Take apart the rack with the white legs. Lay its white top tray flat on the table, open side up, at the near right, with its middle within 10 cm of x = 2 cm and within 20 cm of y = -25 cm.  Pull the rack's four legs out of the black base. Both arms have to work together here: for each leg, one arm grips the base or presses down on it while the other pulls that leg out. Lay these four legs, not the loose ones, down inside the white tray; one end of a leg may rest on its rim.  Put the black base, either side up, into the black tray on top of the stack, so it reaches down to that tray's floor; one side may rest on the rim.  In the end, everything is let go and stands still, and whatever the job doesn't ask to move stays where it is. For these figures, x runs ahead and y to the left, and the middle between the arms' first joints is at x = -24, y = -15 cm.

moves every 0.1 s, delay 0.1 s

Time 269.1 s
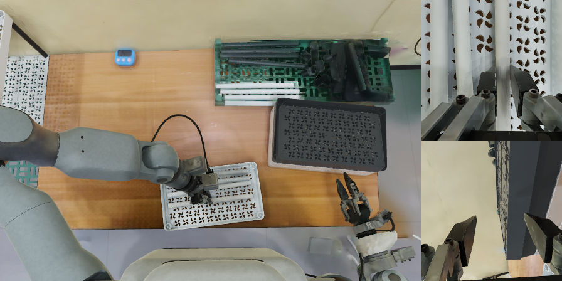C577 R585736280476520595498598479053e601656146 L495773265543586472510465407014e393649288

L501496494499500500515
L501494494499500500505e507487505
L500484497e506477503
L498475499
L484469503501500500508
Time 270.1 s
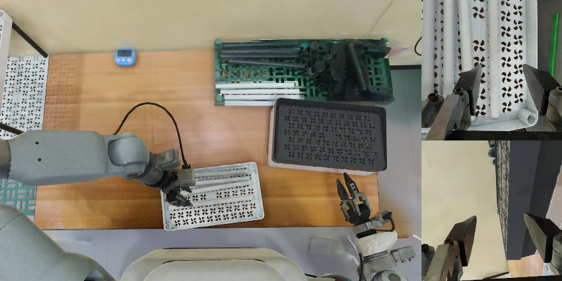C577 R585736280476520595498598479053e601656146 L478756267543586471510464407045e382629275

L487494504
L496498503
hold
hold
hold
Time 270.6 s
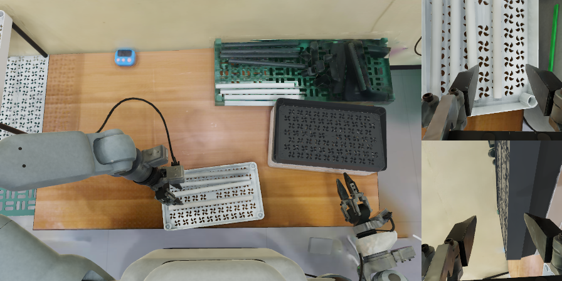C577 R585736280476520595498598479053e601656146 L473754268543585472511464407049e378627269

hold
hold
hold
hold
hold
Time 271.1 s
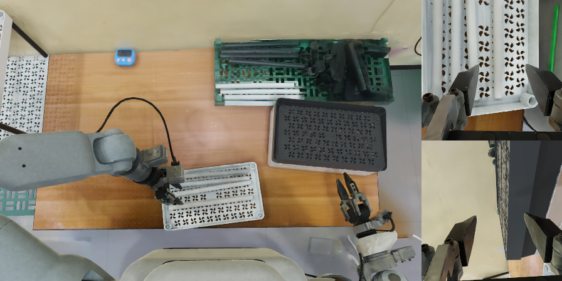C577 R585736280476520595498598479053e601656146 L473754268543585472511464407049e378627269

hold
hold
hold
hold
hold
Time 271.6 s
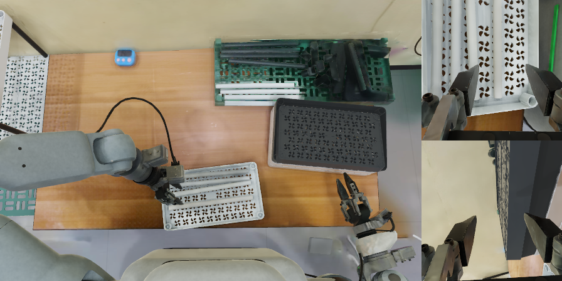C577 R585736280476520595498598479053e601656146 L473754268543585472511464407049e378627269

done
